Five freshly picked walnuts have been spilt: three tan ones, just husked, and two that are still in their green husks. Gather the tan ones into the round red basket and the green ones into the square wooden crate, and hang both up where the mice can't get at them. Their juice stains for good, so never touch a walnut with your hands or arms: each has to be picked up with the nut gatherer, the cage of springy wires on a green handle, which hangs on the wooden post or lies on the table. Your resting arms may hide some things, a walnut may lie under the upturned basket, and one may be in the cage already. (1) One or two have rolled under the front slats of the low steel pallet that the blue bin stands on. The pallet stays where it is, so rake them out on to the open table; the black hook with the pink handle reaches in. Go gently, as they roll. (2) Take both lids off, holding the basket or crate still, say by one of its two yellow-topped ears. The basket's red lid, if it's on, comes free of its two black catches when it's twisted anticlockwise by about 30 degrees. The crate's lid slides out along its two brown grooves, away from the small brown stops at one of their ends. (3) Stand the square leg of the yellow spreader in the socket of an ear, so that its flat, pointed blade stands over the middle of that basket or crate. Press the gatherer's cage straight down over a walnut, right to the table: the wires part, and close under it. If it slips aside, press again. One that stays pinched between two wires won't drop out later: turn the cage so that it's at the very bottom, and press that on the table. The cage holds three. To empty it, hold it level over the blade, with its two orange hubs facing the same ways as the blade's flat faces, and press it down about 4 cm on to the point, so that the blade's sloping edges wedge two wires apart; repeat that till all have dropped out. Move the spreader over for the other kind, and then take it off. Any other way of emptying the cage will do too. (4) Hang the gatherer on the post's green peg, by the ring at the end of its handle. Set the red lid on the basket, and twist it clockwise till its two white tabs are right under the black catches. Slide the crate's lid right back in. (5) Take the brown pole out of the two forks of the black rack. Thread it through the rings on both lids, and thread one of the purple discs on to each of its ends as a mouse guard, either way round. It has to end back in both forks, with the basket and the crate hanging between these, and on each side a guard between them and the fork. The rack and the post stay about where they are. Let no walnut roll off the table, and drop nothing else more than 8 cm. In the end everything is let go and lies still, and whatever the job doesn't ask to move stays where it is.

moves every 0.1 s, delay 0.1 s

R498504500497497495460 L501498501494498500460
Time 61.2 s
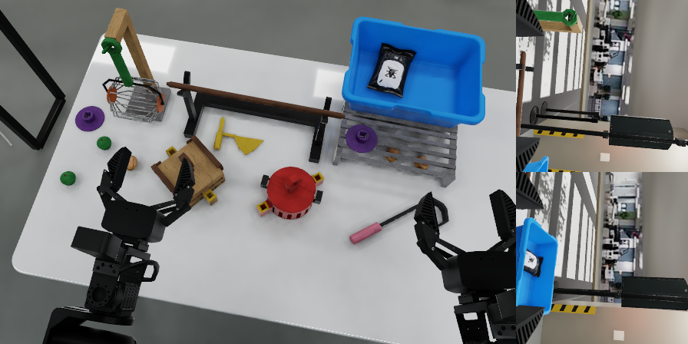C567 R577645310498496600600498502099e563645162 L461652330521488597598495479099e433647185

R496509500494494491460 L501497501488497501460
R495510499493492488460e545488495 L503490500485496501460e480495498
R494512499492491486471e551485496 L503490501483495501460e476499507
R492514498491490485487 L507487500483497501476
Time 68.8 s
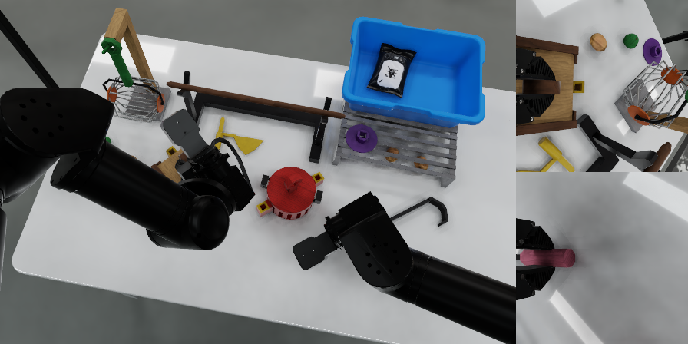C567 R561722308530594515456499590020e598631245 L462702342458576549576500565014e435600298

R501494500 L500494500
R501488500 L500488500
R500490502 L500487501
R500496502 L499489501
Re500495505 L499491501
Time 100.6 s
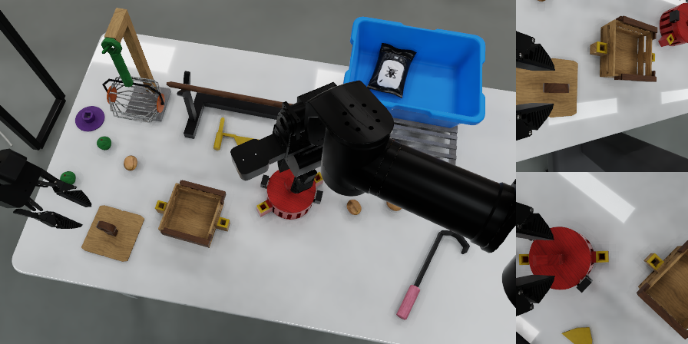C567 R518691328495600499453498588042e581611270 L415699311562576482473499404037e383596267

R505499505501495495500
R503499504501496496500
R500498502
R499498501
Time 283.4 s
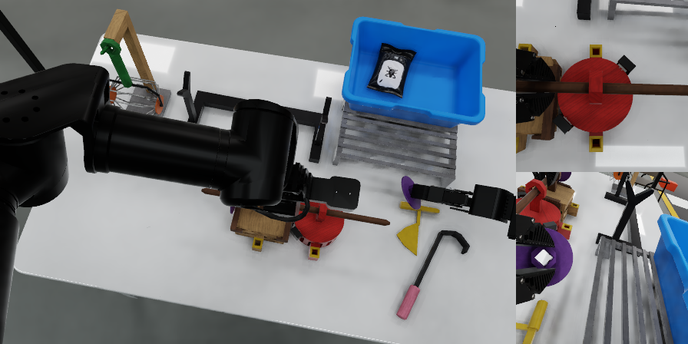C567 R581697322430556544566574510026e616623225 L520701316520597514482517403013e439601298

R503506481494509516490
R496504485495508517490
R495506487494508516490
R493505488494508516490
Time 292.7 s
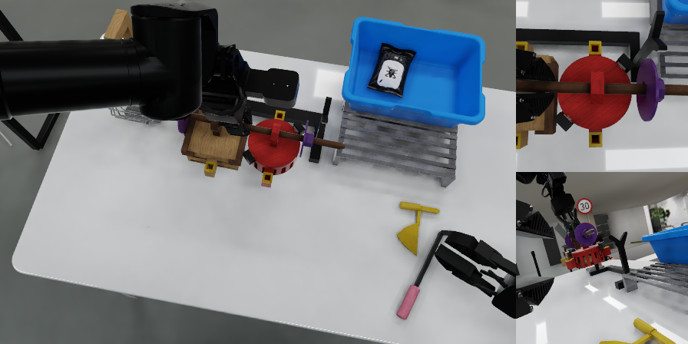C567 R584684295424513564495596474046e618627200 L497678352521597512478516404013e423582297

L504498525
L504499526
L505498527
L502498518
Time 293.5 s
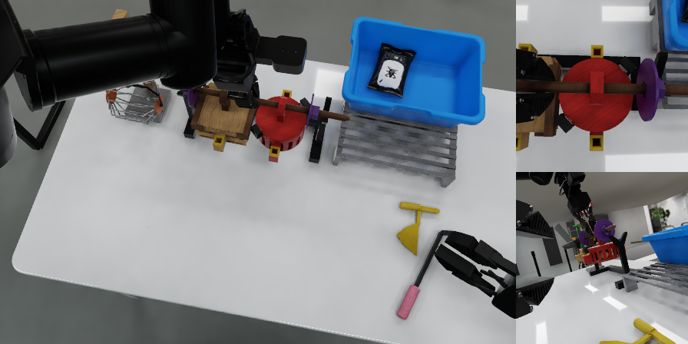C567 R584684295424513564495596474046e618627200 L499678365521597512478517404013e434585299

L502497512
L502498511
L502498511
L502497511
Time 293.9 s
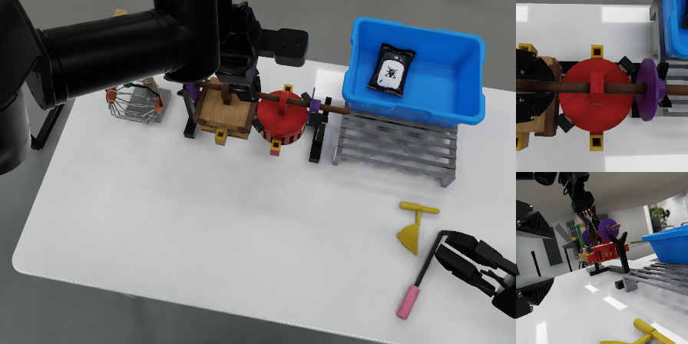C567 R584684295424513564495596474046e618627200 L500679368521597512479517404013e436586300

L502497508
L501497505
L501497504
L501497504
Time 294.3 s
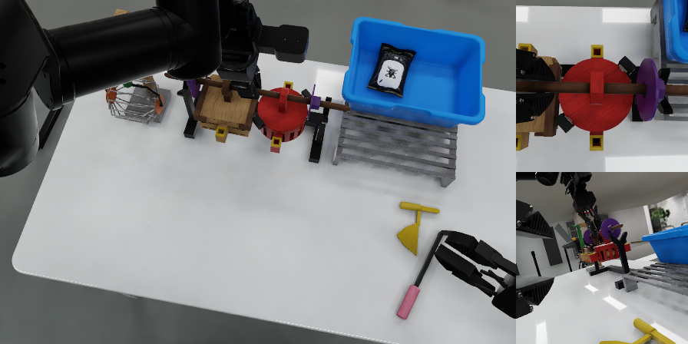C567 R584684295424513564495596474046e618627200 L500678370521597513479517404013e438587300

L501498503
L501498501
L501498501
hold
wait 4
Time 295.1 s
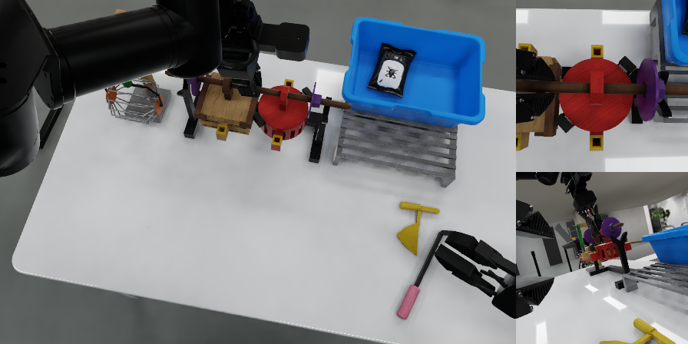C567 R584684295424513564495596474046e618627200 L500678370521597513479518404013e438587300

hold
L501506500
L502513499
L502516497
L501515498
L500514499
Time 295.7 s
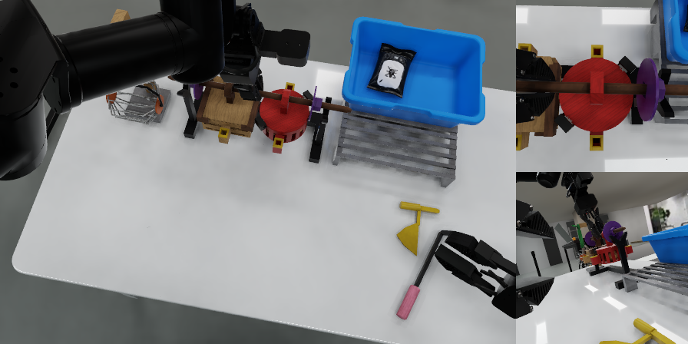C567 R584684295424513564495596474046e618627200 L501682370521597513479518404013e439589300

L499514499
L499514499
L499513499
L499509499500500500525
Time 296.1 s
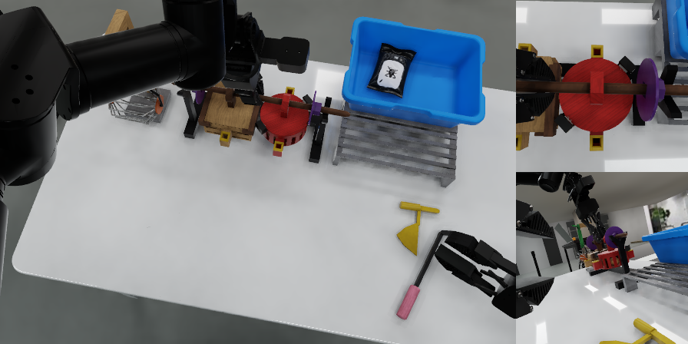C567 R584684295424514564495596474046e618627200 L501687371521597514479518404013e441591300

L499504498500500500525
L499504498499500500521
L498504497499500500509
L498504498
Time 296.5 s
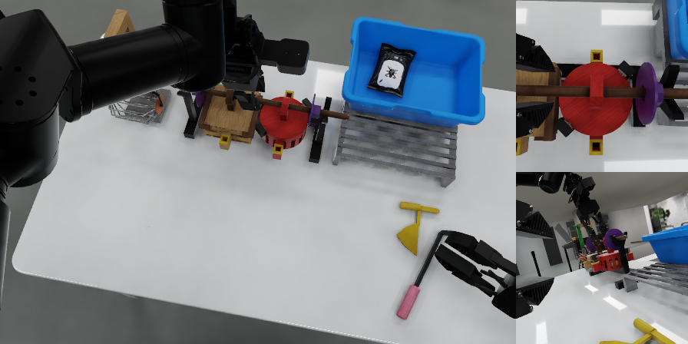C567 R584684295424514564495596474046e618627200 L502687371522597514479519404036e441592300

L498504497
L498503497
L499503498
L496486496
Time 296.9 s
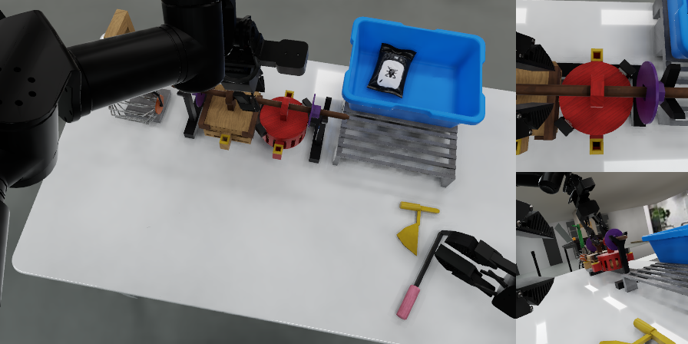C567 R584684295424514564495596474046e618627200 L501688371522597514479518404036e439591300

L493470495
L493454498
L495451497
L486462493e472483496
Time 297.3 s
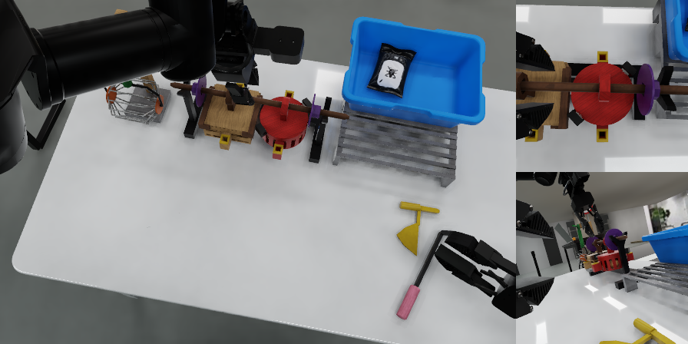C567 R584684295424514564495596474046e618627200 L498673368521597513479517404036e432584299

L476476489e465490493
L475486486
L476488486
L471492485
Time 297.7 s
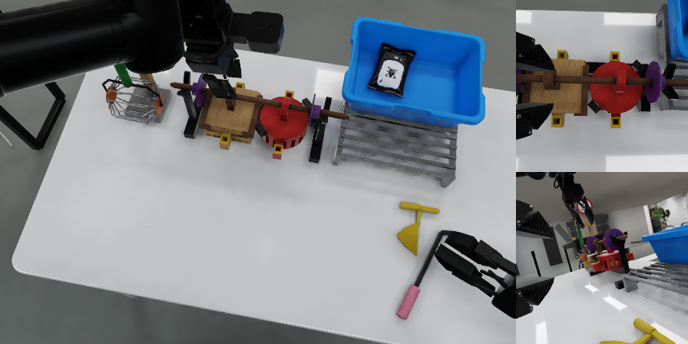C567 R584684295424514564495596474046e618627200 L488666363522597513479518404036e420579296

L467494485
L482496491
L482496491
L475495487
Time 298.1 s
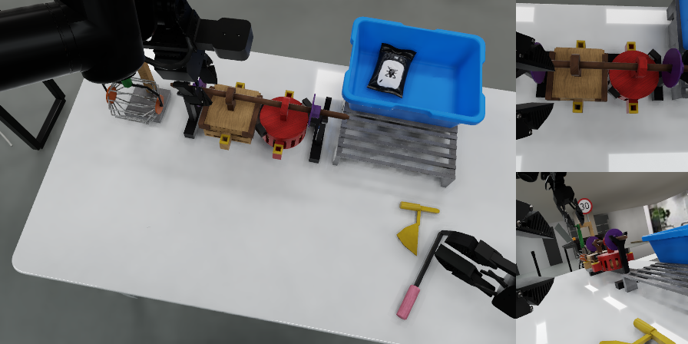C567 R584684295424514564495596474046e618627200 L478664358521597513479518404036e409577291

L469494487
L483495490
L486496492
L486497492
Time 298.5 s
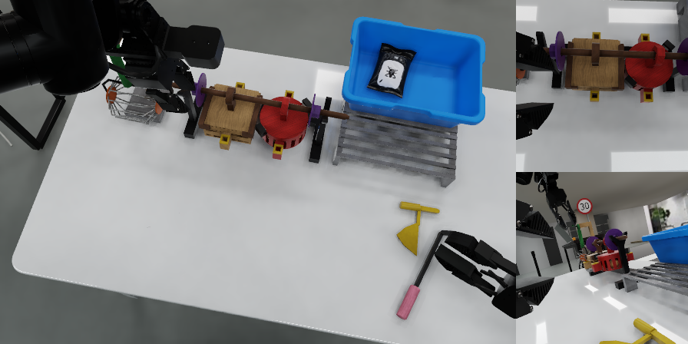C567 R584684295424514564495596474046e618627200 L468662354521597513479518404036e401576286

L485497493
L489497494
L491497496e491505493
L493498496e492505494
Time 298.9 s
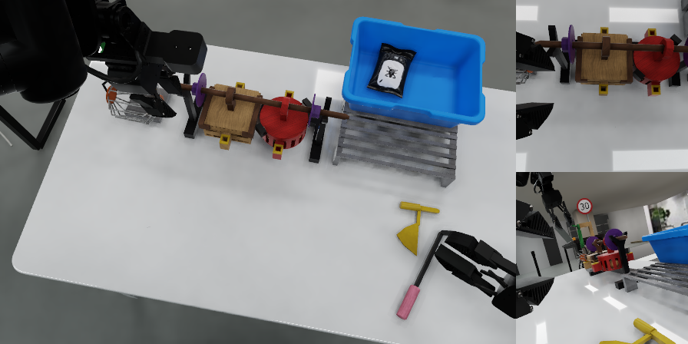C567 R584684295424514564495596474046e618627200 L462661352521597514479518404036e396576283

L495499496
L495498497
L494498497
L494498497
